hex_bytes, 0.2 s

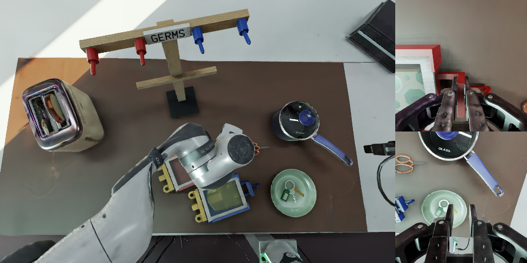R 485 439 20, 0 100 0, 100 0 8, 23. L 88 725 21, -6 100 1, 93 5 37, 12. Camera 763, 2 99 15, 100 -2 0

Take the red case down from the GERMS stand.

800800800800800800BC07FB8038417E2810809FFF
